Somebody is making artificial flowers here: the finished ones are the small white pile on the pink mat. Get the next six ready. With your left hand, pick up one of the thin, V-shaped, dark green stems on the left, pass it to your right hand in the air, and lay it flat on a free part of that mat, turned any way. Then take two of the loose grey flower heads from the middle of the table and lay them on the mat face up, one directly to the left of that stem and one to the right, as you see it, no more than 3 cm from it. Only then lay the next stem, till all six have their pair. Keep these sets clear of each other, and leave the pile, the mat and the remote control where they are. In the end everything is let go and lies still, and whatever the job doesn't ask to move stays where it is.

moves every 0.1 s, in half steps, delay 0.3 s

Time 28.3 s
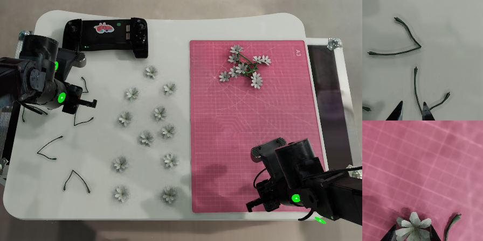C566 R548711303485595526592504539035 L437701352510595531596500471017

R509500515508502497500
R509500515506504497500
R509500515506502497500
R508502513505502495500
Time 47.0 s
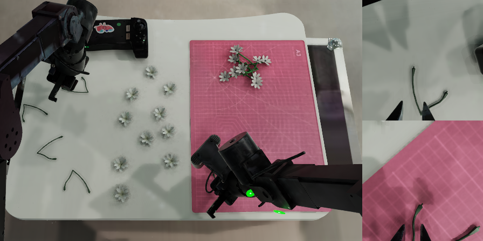C566 R521710307473592526566498575013 L433701365469595510533500595017

hold
hold
hold
hold
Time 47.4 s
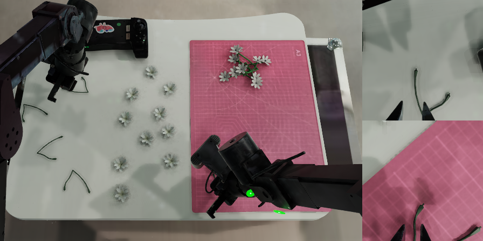C566 R521710307472592526566499575013 L432701364469594510532501595017

R494478501
R486456500
R439442510498496498529
R397444515497494496529
R371458515497490496517
R369476516495490497500
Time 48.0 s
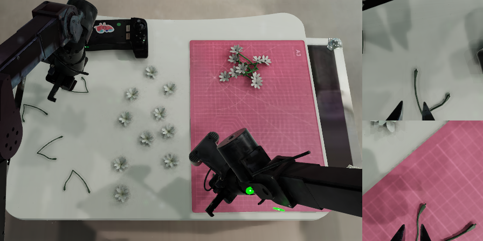C566 R517704308472593525565499576025 L432701365469594510532501595017

R369490518495490495500
R369496520497490494500
R389504516497492496500
R409508513497496496500
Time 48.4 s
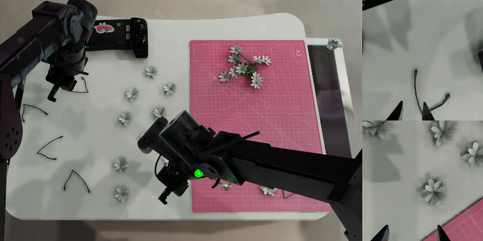C566 R490698312470593521558500581042 L432701365469594510532501595017

R441514510
R461516509500500498500
R483510505
R492502503
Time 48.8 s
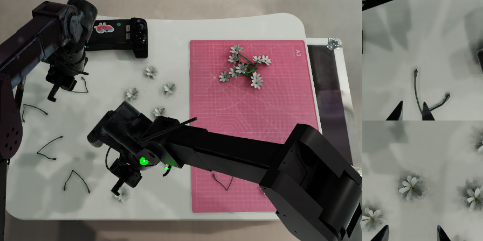C566 R471699315471594518554501584042 L432701365469594510532501595017

R498496502
R498498502
R496498503
R498498502
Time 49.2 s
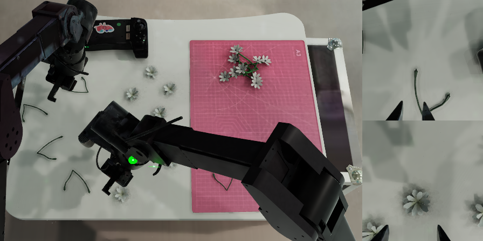C566 R469701315471594517554501584042 L432701365469594510532501595017

R498498502
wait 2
R495520505
R489542508
R489554508
R491550508
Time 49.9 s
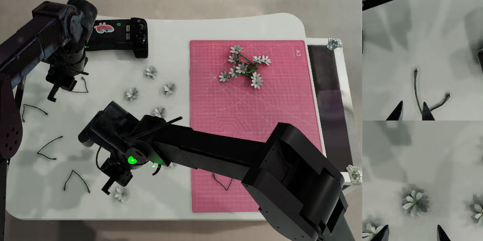C566 R469701315472594518554500584042 L432701365469594510532501595017

R491532508
R495520505
R499510504
R500504502
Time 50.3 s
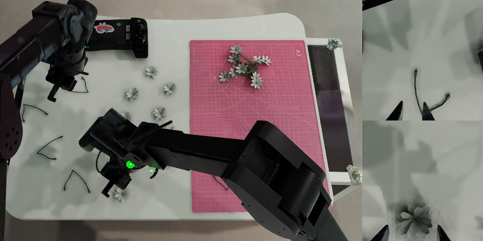C566 R468711316472594518554500584042 L432701365469594510532501595017

R500502502502500500495
R502502502500500500495
R502502502500500500492
R502502500500500500492
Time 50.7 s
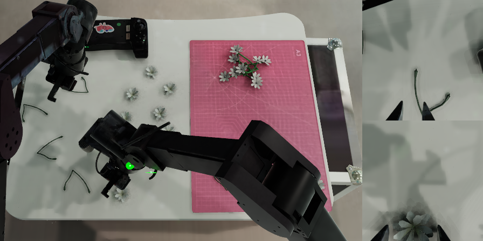C566 R467712316472594518554500584040 L432701365469594510532501595017

R502502500500500500492
R502502500500500500492
R502502498500498498492
R502502498500498498492
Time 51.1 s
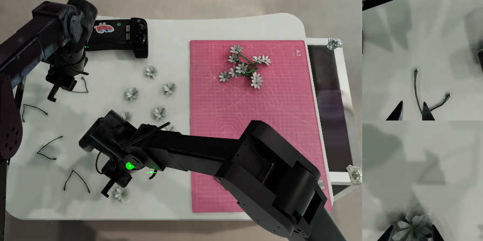C566 R467712317471594519554500584029 L432701365469594510532501595017

R504502497500500498492
R504502499500500498492
R504502499500500498495
R502502498500500498506
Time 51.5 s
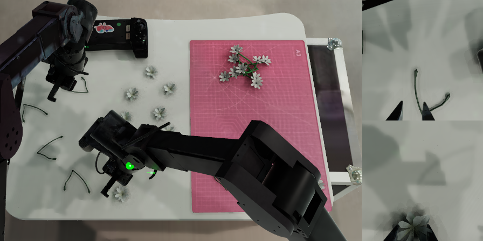C566 R467711317471594519554500584023 L432701365469594510532501595017

R502502498
hold
hold
hold
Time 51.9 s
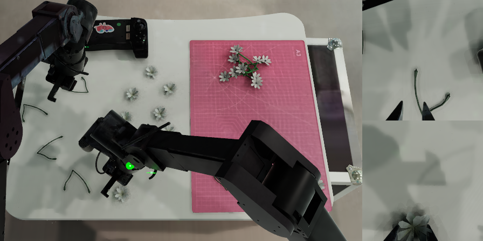C566 R467711317471594519554500584023 L432701365469594510532501595017

R506480499
R512460498
R548440494500506502500
R576424495503510506500
R605440497503518506500
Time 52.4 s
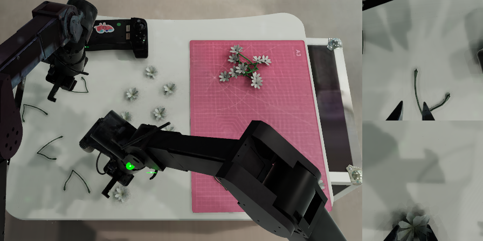C566 R469710315474595517554499584023 L432701365469594510532501595017

R615462495503522506500
R616488493503522506500
R609498498505522507500
R587512502506518509500
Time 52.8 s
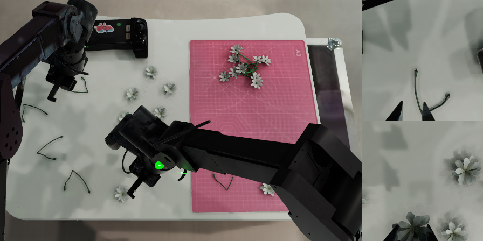C566 R489701312477595519561499579023 L432701365469594510532501595017

R570522505506514509500
R538526508506506509500
R514526510506502509500
R496518513508500509500
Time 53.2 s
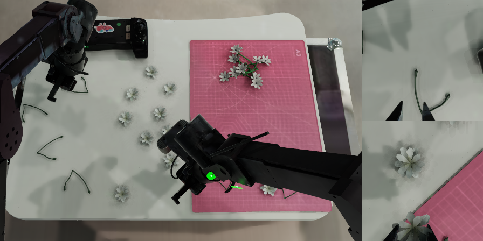C566 R511705310480596522571499570023 L432701365469594510532501595017

R491516510505498507500
R487508510505498507500
R487504510503500506500
R487498508503500506500
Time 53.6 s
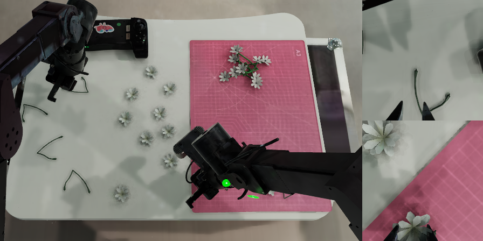C566 R514710310479595523572499569023 L432701365469594510532501595017

R489496508503500506500
R491496508503500506514
R489496508503500506514
R489496506503500506509
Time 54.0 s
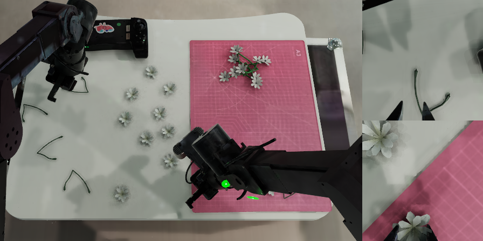C566 R514711310479595524572499570023 L432701365469594510532501595017

R492496503
R496498503
hold
hold
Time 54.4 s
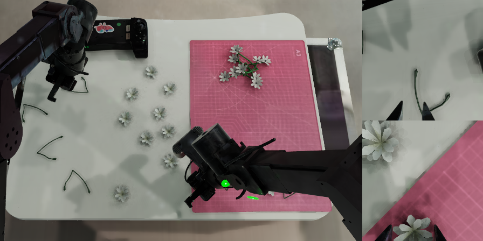C566 R513711311477594525572499570036 L432701365469594510532501595017

hold
hold
hold
R496480499
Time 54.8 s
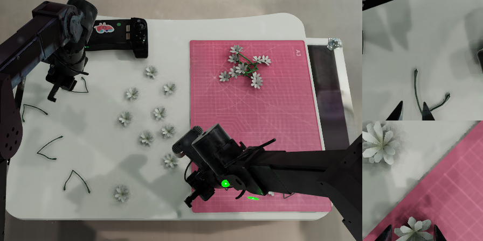C566 R513711311477594525572499570036 L432701365469594510532501595017

R491460497
R455444487500490500507
R423440476498482498507
R397454464498474498500
R390472461497472496500
R392492459497470494500
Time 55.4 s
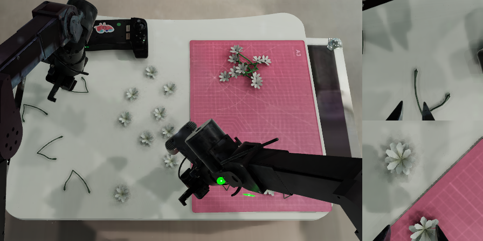C566 R504701309474593524567500574042 L432701365469594510532501595017

R395498465499472496500
R412504472499478496500
R427508478499484496500
R453514486499490496500
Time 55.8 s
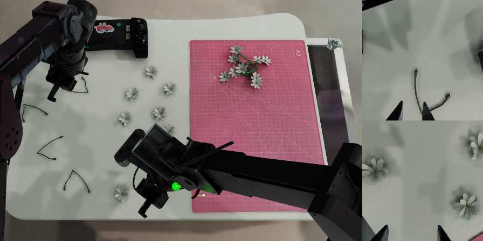C566 R482698303470594518552500585042 L432701365469594510532501595017

R470516493500494498500
R488512498
R496504501
hold
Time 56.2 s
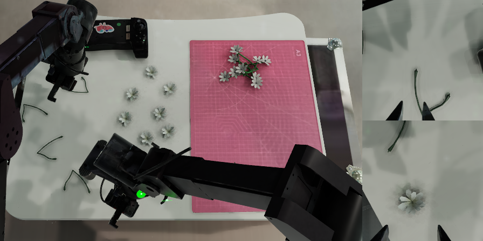C566 R471700300470594515546500589042 L432701365469594510532501595017

R496498501
hold
hold
hold
hold
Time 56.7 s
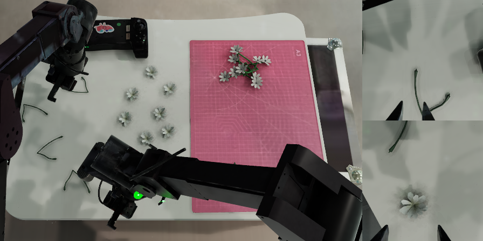C566 R471701299470594515545500589042 L432701365469594510532501595017

hold
R498522500499500496500
R494544501497500494500
R496554501497500494500
R496548503
R494530503
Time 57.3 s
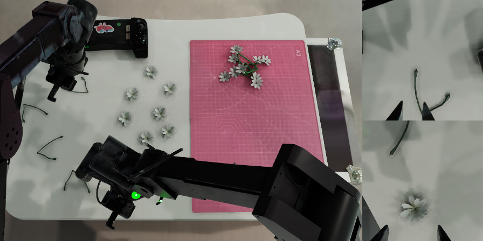C566 R470704299472595514545500589042 L432701365469594510532501595017

R496520503
R500510502
R502506502
R502504500500500498495
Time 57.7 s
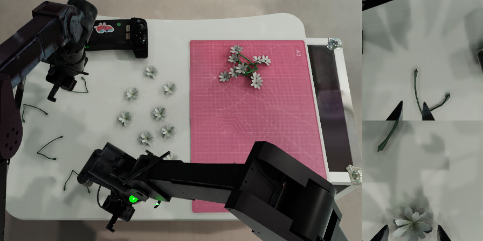C566 R469711300472595514545500589042 L432701365469594510532501595017

R502502500500500498495
R502502500500500498492
R504502499500500498492
R504502499500500498492
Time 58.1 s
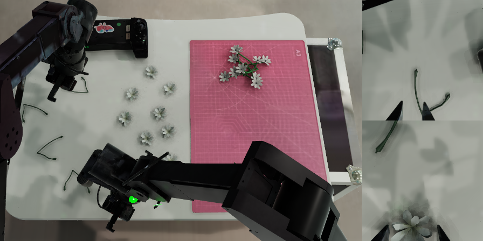C566 R469712300472595514545500589038 L432701365469594510532501595017

R504502497498500498492
R502502498498500498492
R502502498500500500492
R502502500500500500492
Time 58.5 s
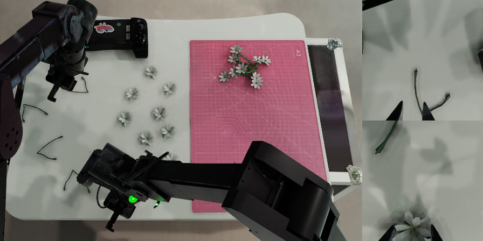C566 R469711300472595514545500589027 L432701365469594510532501595017

R502502500500500500492
R502502500500500500495
R502502500500500500495
R502502500500500500506
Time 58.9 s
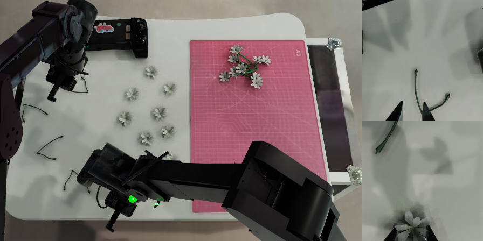C566 R469711300473595514545500589023 L432701365469594510532501595017

hold
hold
hold
R508480501
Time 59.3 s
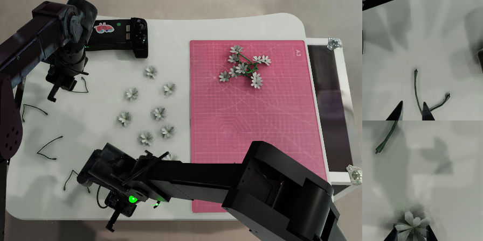C566 R469711300472595514545500589023 L432701365469594510532501595017

R516458501
R562442510500508500500 L496512501
R595432521501518504500 L494522501
R624450528500530502500 L490536502
R631466529502538502500 L490544504
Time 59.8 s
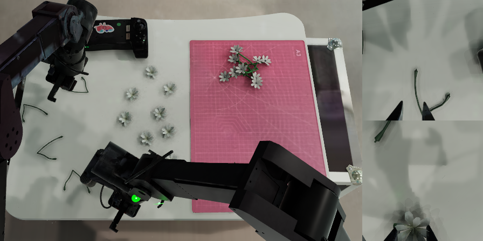C566 R474707299474596513546500589023 L432701365469594510532501595017

R635482530502546502500 L492542503
R631488533505550503500 L495536505
R630498535505548505500 L497526505
R630504535505544505500 L498520502
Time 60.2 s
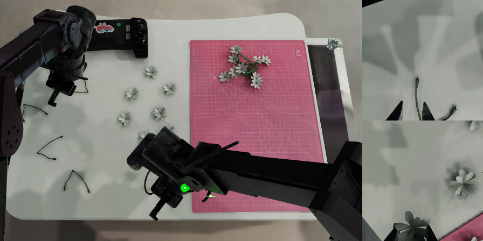C566 R501700303479596518564500577023 L430709364468594509531502595017

R611514532505534503500 L500514500
R594520529505526503500 L500512502
R561528524505512503500 L500510502
R540530520505504503500 L500508502
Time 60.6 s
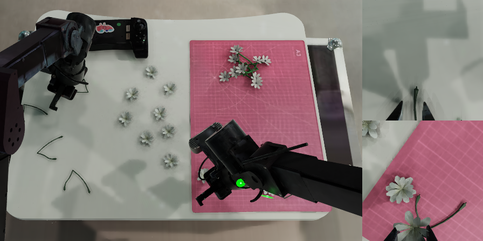C566 R527702308485596524584499554023 L430712365468594509532501595017

R515524516505498505500 L500508502502502500495
R504518512505498503500 L502508502500502500495
R494512511505498503500 L502508502500502500493
R493508509 L504508501502500498494
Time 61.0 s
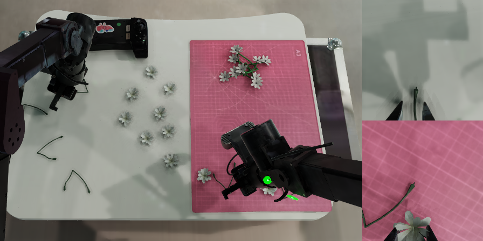C566 R537709310486596525587500549023 L430712365468594510532501595016

R495502507 L504508499500500498495
R495498507 L506508499499500496495
R495498507502500502514 L506508499499500496495
R495498507502500502514 L506508499
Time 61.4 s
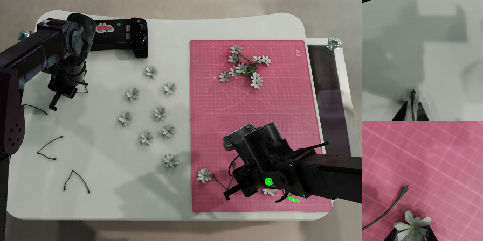C566 R537711311486596526587500550023 L429712365466594510533501595006

R497498507504500501510 L506508499
R501498508 L506508499
R501498506 L506508499499500496506
L506508499
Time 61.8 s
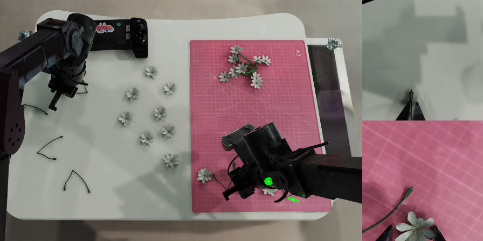C566 R536711311484595526586501550036 L429712365466594510532501595003

L506508499
L506508499
L506508499
L506508499
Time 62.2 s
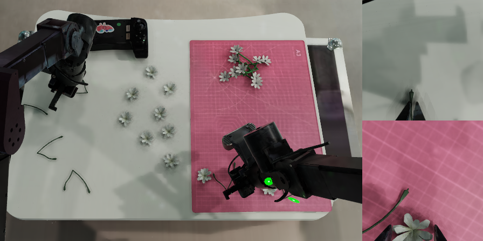C566 R536711312485595527587500550036 L429712365466594510532501595003

L506508499
L506508499
L506508499
L506508499
L506508499
R500484500 L510484498
R500470500 L512460496
R494440503497500507495 L536426486504504477500
R489420506496500513495 L559394478510506460500
R480408513495502529492 L584390478517510442500
R472408517491504542492 L593408474519512434500
R467412522488506551492 L595426472518514428500
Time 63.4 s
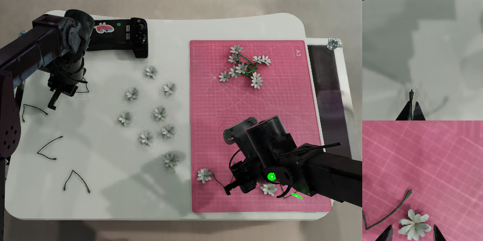C566 R535700314480594529587503550032 L434702363478597512533495594003

R461416523489504557495 L594430478522514425500
R459422523489504559500 L590432481522512423500
R456422526490506560500 L592432481524512423500
R452420530492506562500 L594432480523512421500
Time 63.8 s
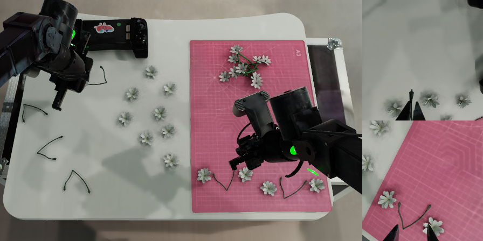C566 R530684319455585526584530546023 L451689357521595523532471590003

R453420534492506564500 L592430483523512421500
R451420536492506564500 L590428483524512425500
R450420539494506562500 L586428482522512427500
R450422539495504558500 L582428482521512434500
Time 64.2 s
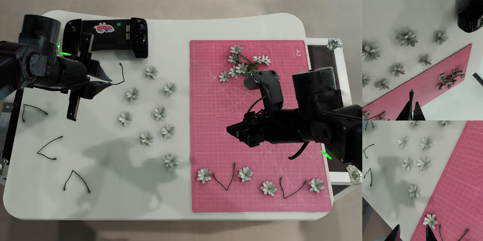C566 R522671324428565525569561539022 L466682353563571531518448584003

R452424538495504556500 L580430481520512438500
R455432534494504548500 L576434481517510444500
R457438532495502541500 L571440478516510451500
R460448527495502533500 L563442479513508457500
